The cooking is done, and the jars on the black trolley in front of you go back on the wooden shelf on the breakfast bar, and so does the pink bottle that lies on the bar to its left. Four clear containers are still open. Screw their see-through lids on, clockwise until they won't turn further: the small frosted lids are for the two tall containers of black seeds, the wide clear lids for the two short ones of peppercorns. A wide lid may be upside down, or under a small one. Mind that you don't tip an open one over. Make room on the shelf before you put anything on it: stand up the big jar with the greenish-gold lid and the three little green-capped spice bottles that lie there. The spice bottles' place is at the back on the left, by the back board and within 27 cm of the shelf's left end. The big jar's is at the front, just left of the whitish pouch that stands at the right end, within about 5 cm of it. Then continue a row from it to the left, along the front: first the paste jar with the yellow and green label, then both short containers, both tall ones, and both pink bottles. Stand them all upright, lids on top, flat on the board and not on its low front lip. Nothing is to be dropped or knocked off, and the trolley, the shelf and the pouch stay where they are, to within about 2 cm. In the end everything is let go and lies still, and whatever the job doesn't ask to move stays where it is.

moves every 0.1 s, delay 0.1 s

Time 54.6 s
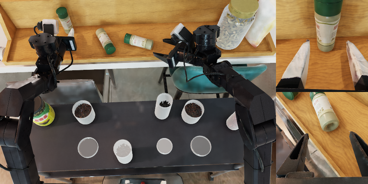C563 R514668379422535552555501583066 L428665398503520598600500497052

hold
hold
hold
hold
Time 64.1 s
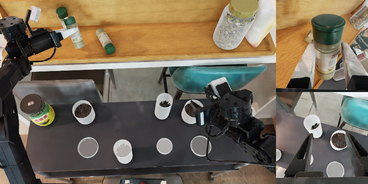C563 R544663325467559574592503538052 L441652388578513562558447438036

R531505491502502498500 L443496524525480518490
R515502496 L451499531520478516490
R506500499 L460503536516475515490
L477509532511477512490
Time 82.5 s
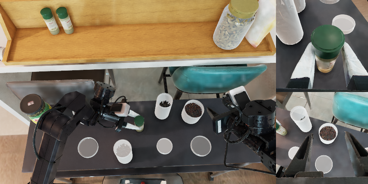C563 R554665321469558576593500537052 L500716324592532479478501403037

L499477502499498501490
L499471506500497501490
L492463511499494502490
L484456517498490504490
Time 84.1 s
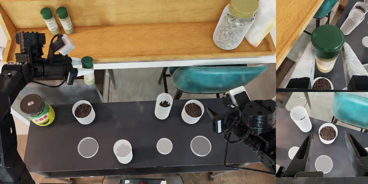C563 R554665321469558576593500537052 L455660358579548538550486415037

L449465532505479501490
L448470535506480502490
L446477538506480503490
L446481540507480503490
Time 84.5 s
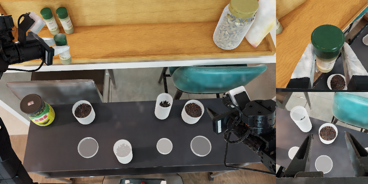C563 R554665321469558576593500537052 L435648371563548562573492432037

L446486542508479502490
L447488543509479502490
L449493545510479502490
L451496547510478502490
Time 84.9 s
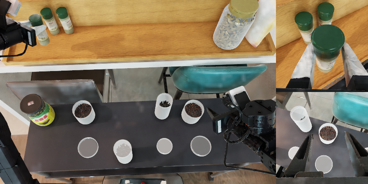C563 R554665321469558576593500537052 L415644387540543581590500456037

L463505543509479500490
L474511539508482498490
L487516527505488497490
L495517519503491497490
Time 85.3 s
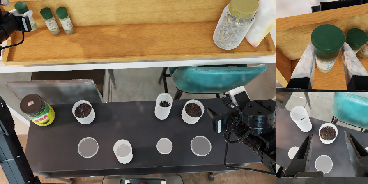C563 R554665321469558576593500537052 L399647403515534593599502484037

L501517509502496498490
L502516504
L501507501
L501498500
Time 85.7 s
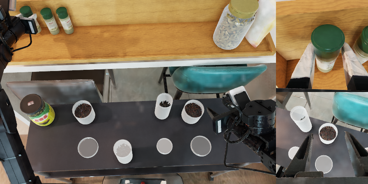C563 R554665321469558576593500537052 L399656407510534593599500489037

L500490500503499500490
L501491500
L501492500
L501492500
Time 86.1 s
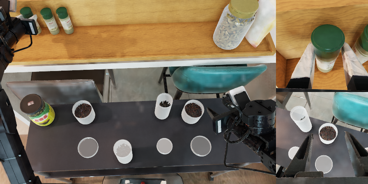C563 R554665321469558576593500537052 L399656407510534594599500490037

L501494500
L500496500
hold
hold
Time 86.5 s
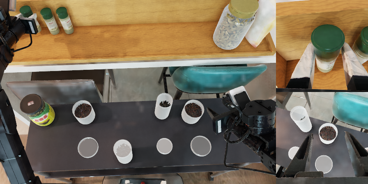C563 R554665321469558576593500537052 L399655407510532594599500490037

hold
L501504500
L501508500
L502511500
L502512500
L501507500
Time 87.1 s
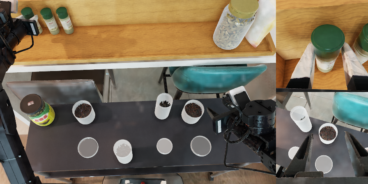C563 R554665321469558576593500537052 L399657407509532594599500490037

hold
L500501500499500500517
L500500500499500500517
L500501500499500500514
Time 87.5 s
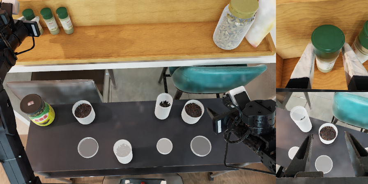C563 R554665321469558576593500537052 L400658407509532594599500490044

L500503500
L500504500
L500503500
hold
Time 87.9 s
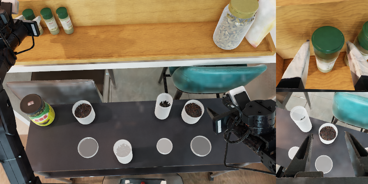C563 R554665321469558576593500537052 L400658407509532594600500490052

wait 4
L500497491
L499493481
L498490476
L497487475
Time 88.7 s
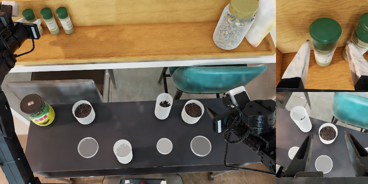C563 R554665321469558576593500537052 L400658403510534594599500490052

L496492472501508507500
L494498468501515513500
L488507455501520516540
L484513443501524518540
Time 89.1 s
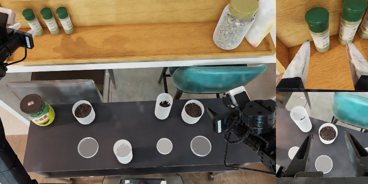C563 R554665321469558576593500537052 L400656392521534592595514473059

L479519436500523515535
L478521435499521511516
L478525436497518505506
L479527438496516500500
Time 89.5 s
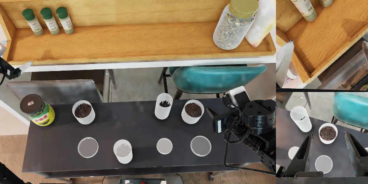C563 R554665321469558576593500537052 L394663368544539581575534443100

L480532441493511495500
L481535444490507491500
L484541447487504488500
L486545449485503485500
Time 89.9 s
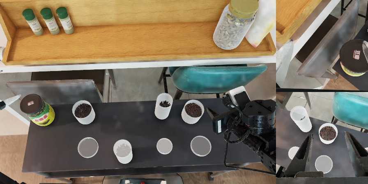C563 R554665321469558576593500537052 L387676344559544568564526428100

L492547460488502485500
L495549469491501486500
L500541480494501490500
L502533488495500492500
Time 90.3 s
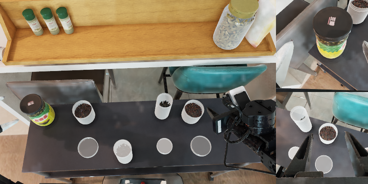C563 R554665321469558576593500537052 L384693330569542559563506423100

L501517495499499496500
L500507498
hold
hold
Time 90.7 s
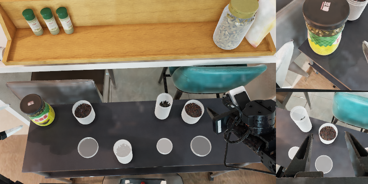C563 R554665321469558576593500537052 L384700328571541558563500422100

hold
L506504506
L513508512
L522511517
L528513521
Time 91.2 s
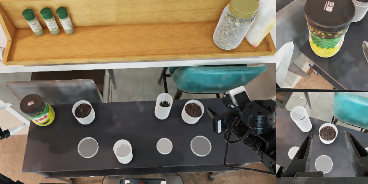C563 R554665321469558576593500537052 L387702331570540560565500424100

L525511518
L521509514
L515507512
L513506510
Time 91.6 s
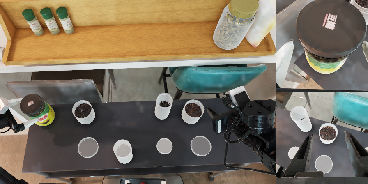C563 R554665321469558576593500537052 L395706337570540559565500424100

L509503506500500501460
L505501501500500500460
L501499500501500500460
L499499501501500501460
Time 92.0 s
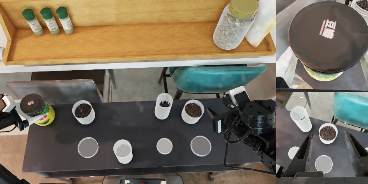C563 R554665321469558576593500537052 L398708339570540559565500424082

L500499501501500501460
L500499501501500501460
hold
hold
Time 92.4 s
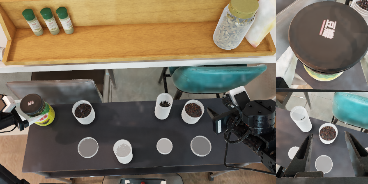C563 R554665321469558576593500537052 L398708339570540559565500424082

hold
hold
R489500503503498501540 L500490500
R478500506505497503540 L500480500
R461501509508494505535 L502466504503501499490
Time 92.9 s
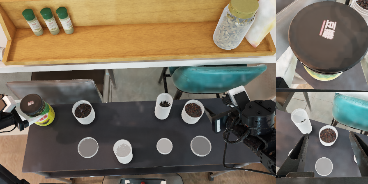C563 R552663322468554578593500538075 L398708339569543559565500424082

R450503512510492506516 L505452508507502497490
R440505513511492506506 L516445518511507497490
R436507513512492507500 L526445524512510496490
R432508512513492507500 L537446522511512496490
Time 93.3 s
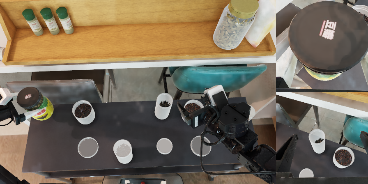C563 R533661328457536583589501546100 L401695342573539556561502421082

R433510512513493507500 L542447517509513496490
R432511510513494508500 L545446509504510496490
R433512510514495508500 L547446503499508496490
R437513508513495507500 L548446502497506498490
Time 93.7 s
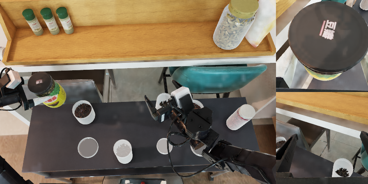C563 R509660334448511585585502552100 L417681348581536546550499413082

R442513508513496507500 L549447505495504499490
R456511506510497506500 L550450506497504501490
R467512504507498504500 L552451506499504501490
R482508502503499502500 L555456505501505501490
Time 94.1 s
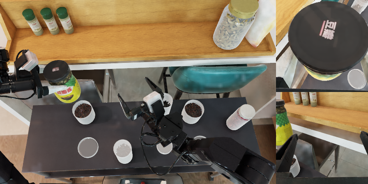C563 R490663337444492582583500556100 L435667350582543539548487413082

R492504500 L557459504505507502490
R497501500 L558462504508508502490
R498500499 L559464503510508500490
L557468503511508499490
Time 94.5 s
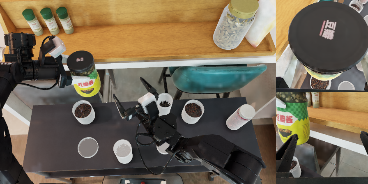C563 R487664337444490582582500557100 L456658352582547533544487411082

L554472502512508499490
L542475502511506498490
L532476501510505497490
L517478500508504497490
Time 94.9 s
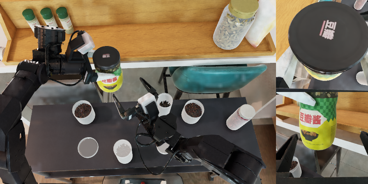C563 R487664337443490582582500557100 L475654352584546530537493407082

L506480501507502498490
L501480501507501498490
L500481500506501497490
L501481499506501497490
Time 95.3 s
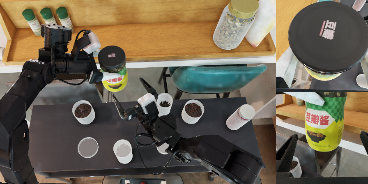C563 R486664337443490582582500557100 L478654352584546529535494407082

L501481499507501497490
L500483499505501498490
L500488498503501499490
L500495500
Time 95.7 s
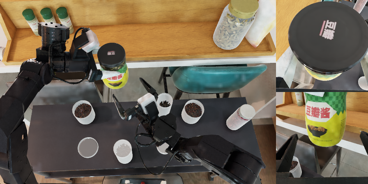C563 R486664337443490582582500557100 L478650352585543530534498406082

hold
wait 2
R495496508
R490493516
R484494525
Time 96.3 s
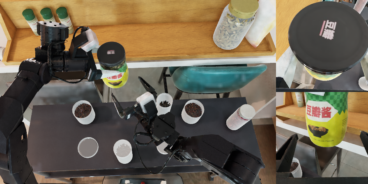C563 R485662338443489581582500557100 L478649352585542531534499406082

R481497531
R482500530
R484501527
R488500522
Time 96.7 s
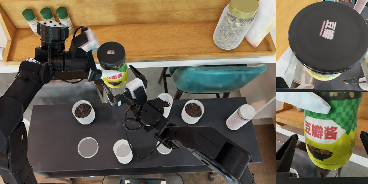C563 R477660348443489581582500557100 L478649352585542530534499406082

R490500519
R495500512500501499460
R499502506500501499460
R500502501500499500460
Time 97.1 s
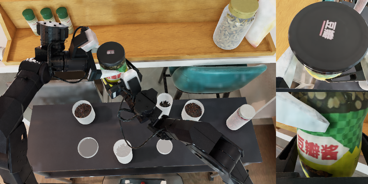C563 R475660354444489582583500556089 L478649352585543531535498406082

R501501501500500500460
R501501501500500499460
hold
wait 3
L500500499500500499520
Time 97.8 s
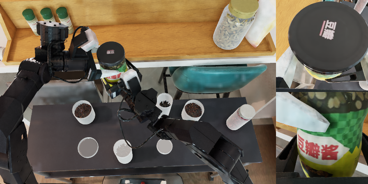C563 R474660354444489582583500556089 L478649353585543531535499406082

L500500499500500499520
L499502499499499500516
R502480499504500505490 L498518501493498503500
R503458497507500510490 L498521503493498503500
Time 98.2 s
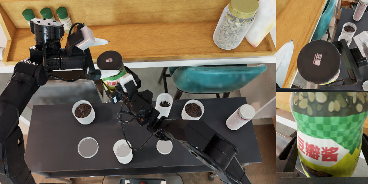C563 R474673355443501582582496557089 L478643351587537532533504406100

R503460497506500509490 L499515503495499502500
R502476498504500505490 L499507501
R500496500 L490498497
R499509502 L481492493
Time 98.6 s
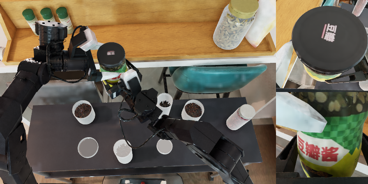C563 R474660354443489581582500557089 L478648352586541531534499406100

R499510502 L470485490
R499506501 L464479486
R507493500500505501490 L466485485499493502500
R514482500501510503490 L471494484497486504500
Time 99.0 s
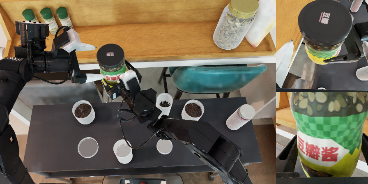C563 R474662355444491582583499556089 L466644348585543531535499406100

R522471504504515505490 L471509473494478506500
R527463508506518507490 L469519465492473508500
R534466520507522508490 L469526457493468507500
R539471530506525508490 L471528457496465506500
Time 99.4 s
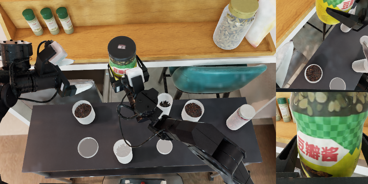C563 R484655358466485593594502535089 L453650340565555553566495425100

R545482538504524505490 L477529458500469504500
R550493542501523502490 L480527462502473503500
R554500539498520500490 L486522470502480502500
R555500535497517499490 L491516478502487501500
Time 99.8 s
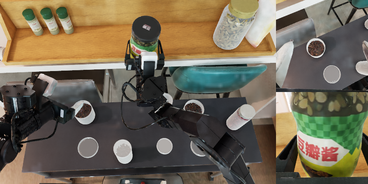C563 R503647371499479598600507502089 L442661326532559575593498462100

R556498532497515498490 L496508489502494501500
R558495530497515498490 L500503495
R559495529496515498490
R560494527496515498490
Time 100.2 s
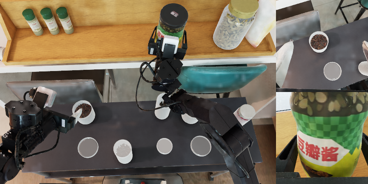C563 R525648383520483597598505480089 L440664323524558578595500470100

R556497524496514499490
R553501522496513498490
R538509517496510498490
R525517513495509498490
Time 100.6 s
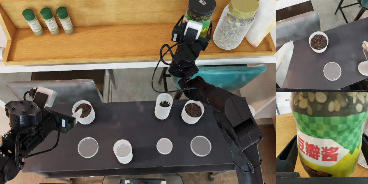C563 R547647391538487592592502462089 L440664323524558578595500470100

R510525508495505498490
R499528504497501498490
R497519502
R497510501
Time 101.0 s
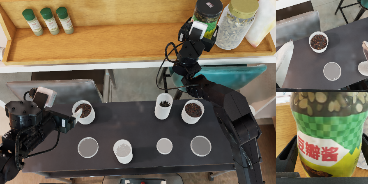C563 R553653394545490589589500455089 L440664322524558578595500470100

R498503500
R498500499
R498501499
R498500499
